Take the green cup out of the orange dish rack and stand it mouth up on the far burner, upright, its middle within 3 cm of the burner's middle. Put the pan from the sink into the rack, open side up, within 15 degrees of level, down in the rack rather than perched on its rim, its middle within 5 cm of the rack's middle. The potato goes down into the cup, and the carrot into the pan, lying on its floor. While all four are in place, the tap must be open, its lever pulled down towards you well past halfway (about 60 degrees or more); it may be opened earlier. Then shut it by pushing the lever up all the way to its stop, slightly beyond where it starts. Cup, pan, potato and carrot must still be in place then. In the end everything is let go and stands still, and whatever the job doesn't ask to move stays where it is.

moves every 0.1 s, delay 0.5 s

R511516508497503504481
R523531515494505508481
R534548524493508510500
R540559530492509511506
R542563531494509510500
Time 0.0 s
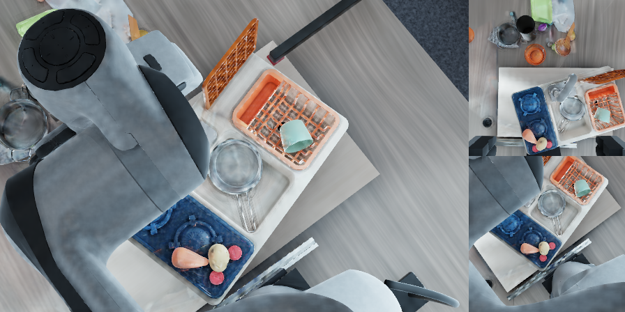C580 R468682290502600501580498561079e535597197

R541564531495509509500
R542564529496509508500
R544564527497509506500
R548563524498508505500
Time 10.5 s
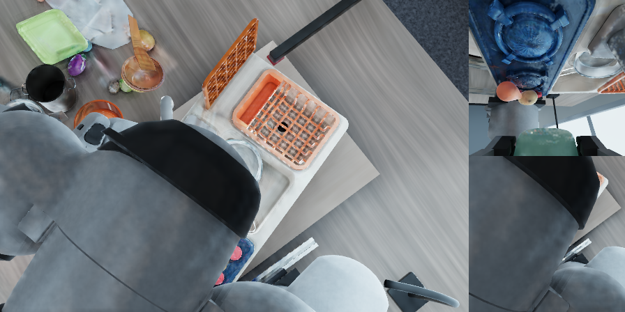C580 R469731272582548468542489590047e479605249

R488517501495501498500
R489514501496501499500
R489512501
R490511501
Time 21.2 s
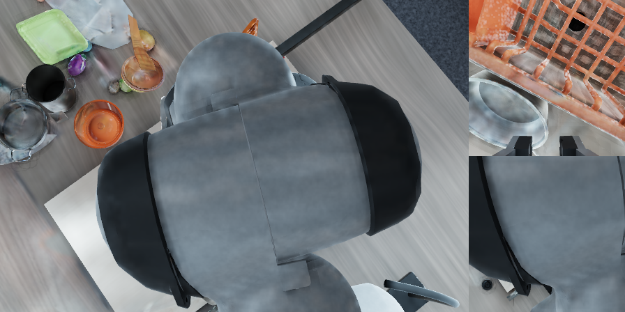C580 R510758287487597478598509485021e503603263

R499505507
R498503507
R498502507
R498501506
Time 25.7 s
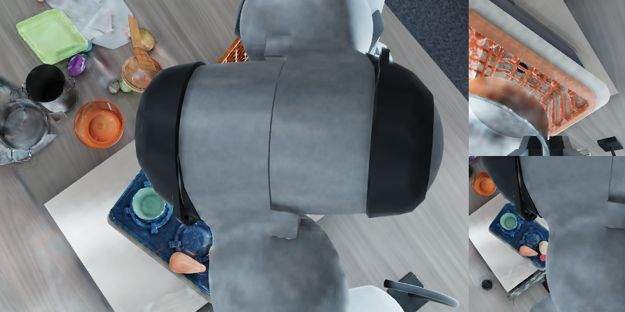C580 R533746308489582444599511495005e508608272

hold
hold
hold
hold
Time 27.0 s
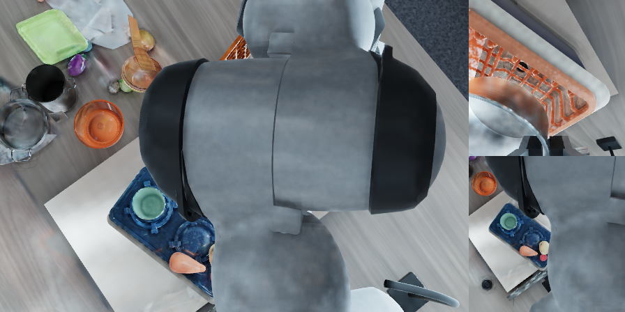C580 R534747308489581443599511496005e508609273

R499513499503501500500
R498513500503502500500
R498513500503502501500
R498513501503502501500
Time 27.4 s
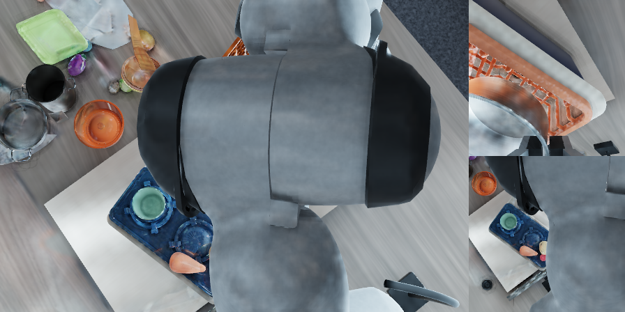C580 R535749309491583445600509498005e508610274

R498510501503502501500
R499508502503502501500
R498506503504502501500
R498504504504502501500
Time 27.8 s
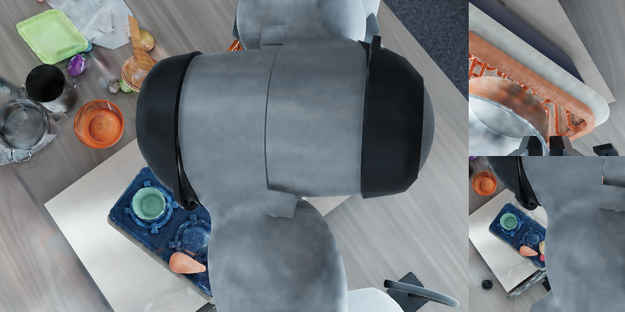C580 R535751309492583444600508499005e507611276

R498504504504502501500
R498504503503502501500
R499503501502502501500
R499502500
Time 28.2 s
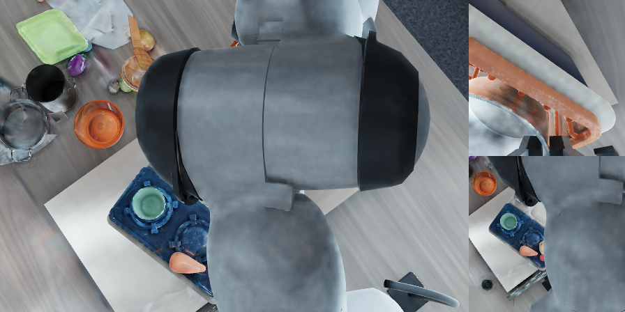C580 R535753308492583444600509499005e507612277

hold
hold
hold
hold
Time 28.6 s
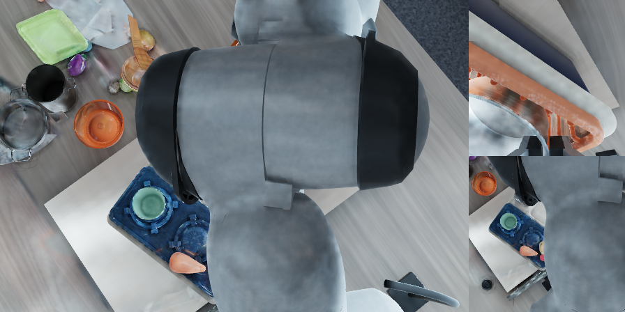C580 R534754309491584446600509498005e507612277

R500500499500500500514
R500500499500500500510
R500500499500500500508
hold
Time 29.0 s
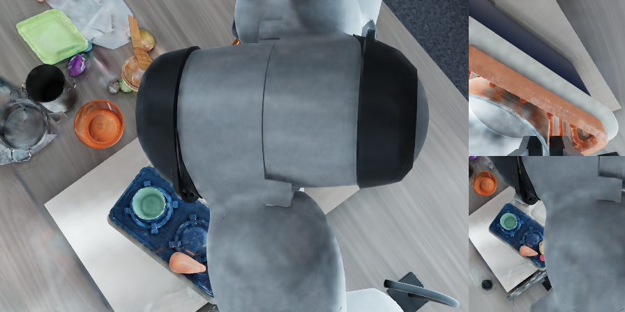C580 R534754309490584447599510497005e507613277

hold
hold
hold
hold
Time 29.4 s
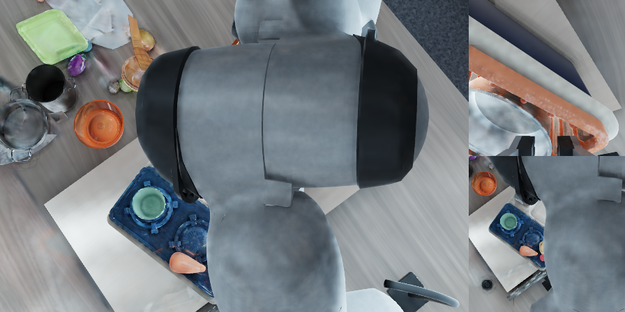C580 R534754309490584447599510497016e507613277

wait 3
R500488500
R500477500
R496470496501492499500
R494466492502484497500
R484464482501478497500
R476465476501476497500
R468468468502475497500
R465470463502475497500
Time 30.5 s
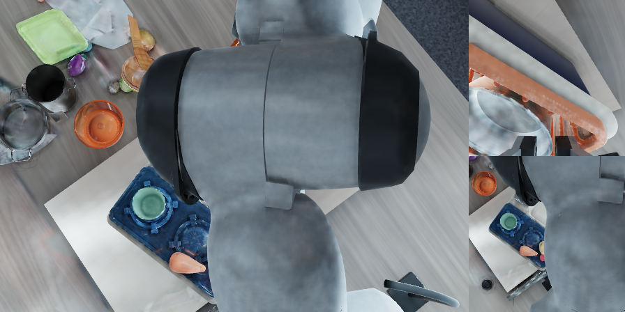C580 R534753310490585448599510497014e507611276

R461472457503475497500
R458473454503476497500
R455476451504476498500
R453479449504476498500
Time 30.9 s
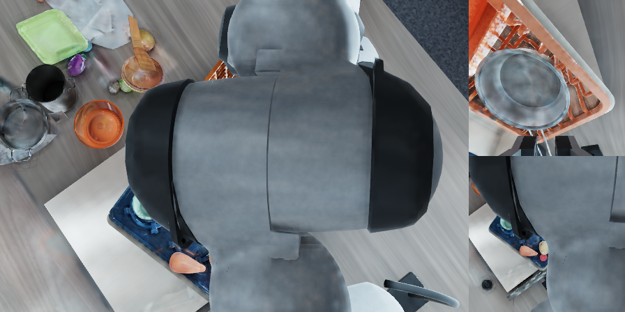C580 R530745306502585447598509519014e507605267

R452483447505476498500
R452486447505476498500
R453490447505475498500
R454493448505475498500
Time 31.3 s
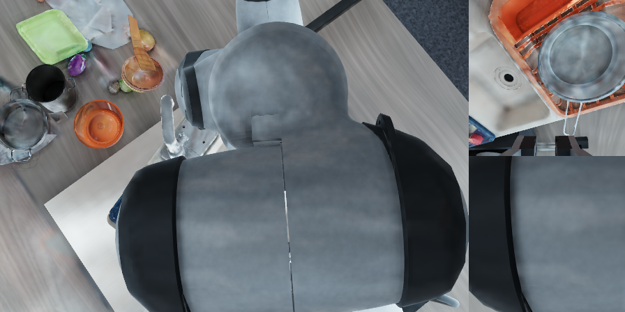C580 R518739296518585450589507544014e508597253

R456496450506475498500
R459499452506475498500
R462502456506475498500
R464504458506476499500
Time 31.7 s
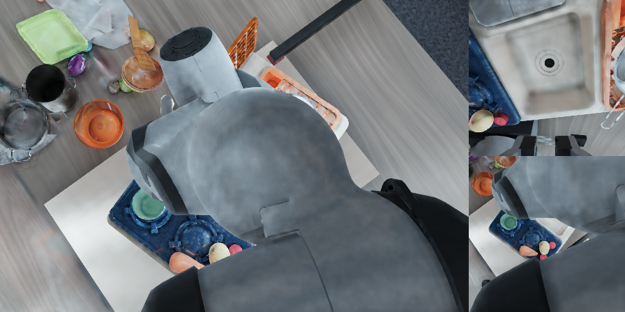C580 R503735281530586458575506566014e512593240

R469507463505477501500
R473509467504478502500
R481510475503478503500
R487512482503478504500
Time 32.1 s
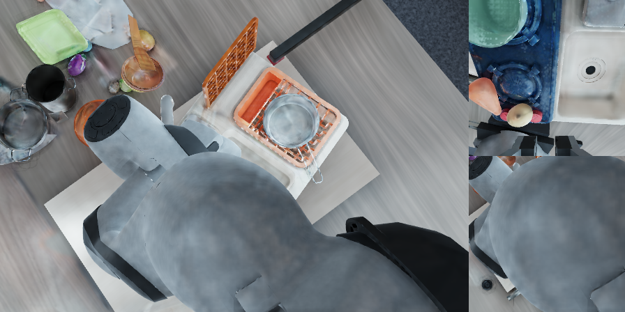C580 R488734266540587470555504584014e513591232

R493510490502484503500
R498507496501490501500
R500504500501495500500
R500502502501496499500
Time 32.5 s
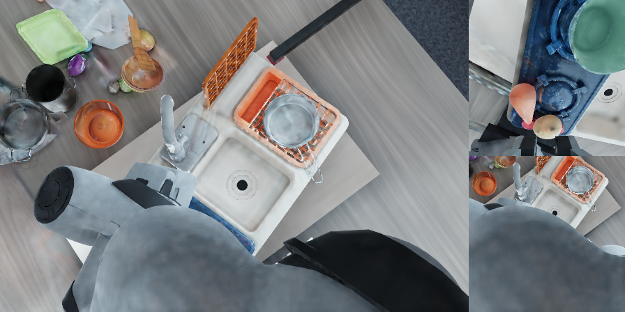C580 R478736255544589485531501595014e510591229

R501502502501497499500
R501502501501497499500
R501502501
hold
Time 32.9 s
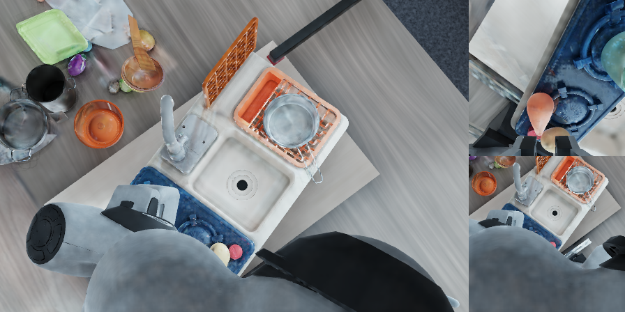C580 R476739251542590492518501598014e508591228

hold
hold
hold
hold
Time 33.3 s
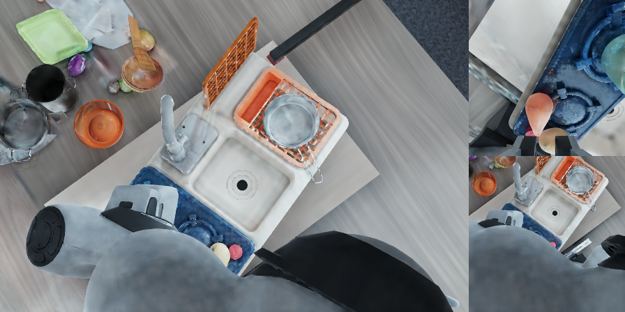C580 R476739252542590493515501599014e508591228

hold
R499502499501502500536
R499505498501502499536
R499508498500503499521
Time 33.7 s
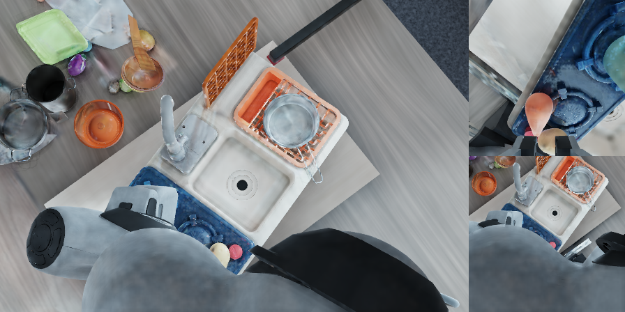C580 R476739252543590494513501599014e508591228

R499508498
R499509497500503499500
R497509497500504499500
R496509497500504499500
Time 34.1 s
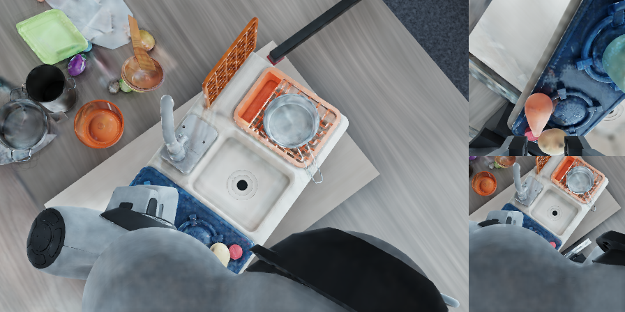C580 R476739252542590494515500599039e507591229

R496508497499504498500
R496508497499503499500
R496509497499503499500
R497510497499503499500
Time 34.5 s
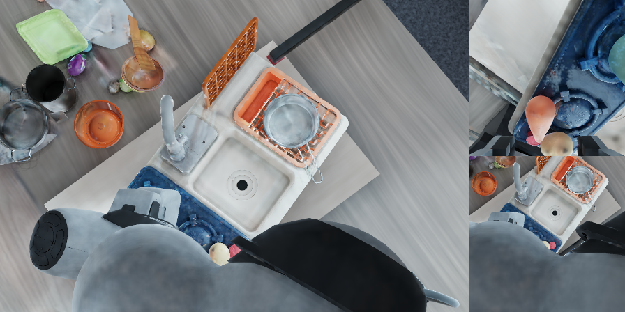C580 R476742251543590493517499599049e504592230

R497509497
R497509498
R498510498
R498510499
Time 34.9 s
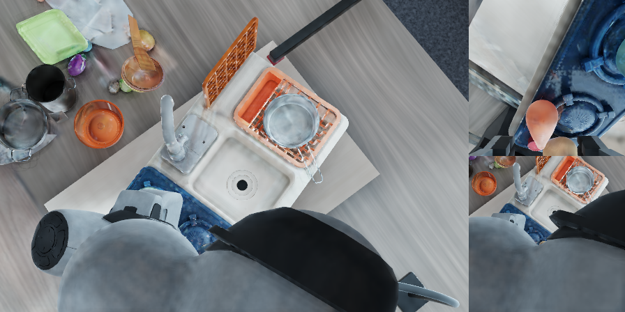C580 R476744250543590492520499598049e501593232

R498509499
R498509500
R499510501
R499510501
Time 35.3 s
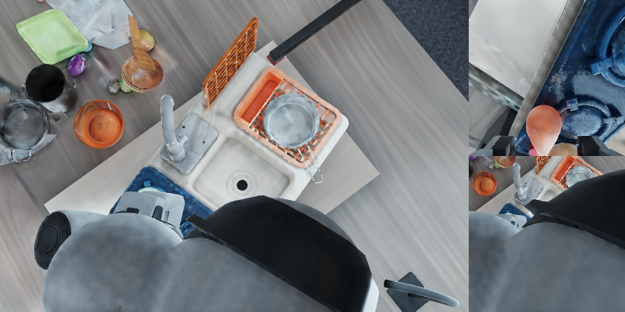C580 R476746250544590492521499598049e497594234

R499509501
R499507502
R498504502
R498502502
